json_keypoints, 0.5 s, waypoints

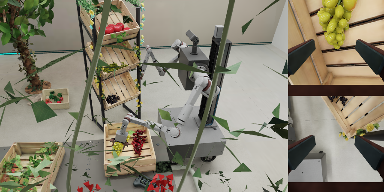R 408 -417 261, 29 0 -96, -5 -100 -1, 78. L 665 411 100, 23 -15 -96, -95 19 -26, 78. Camera 582 1624 1419, -8 -82 -56, -99 10 0
{"right": {"points": [373.4, -416.6, 375.7, 410.5, -368.3, 261.4, 405.8, -465.9, 260.4]}, "left": {"points": [637.2, 429.3, 215.4, 618.6, 420.9, 87.4, 711.6, 402.1, 112.8]}}

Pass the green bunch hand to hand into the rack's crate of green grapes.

{"right": {"points": [373.3, -416.3, 375.6, 410.5, -368.1, 261.2, 405.7, -465.7, 260.3]}, "left": {"points": [657.4, 419.2, 143.3, 639.0, 411.5, 15.2, 732.4, 394.5, 40.4]}}
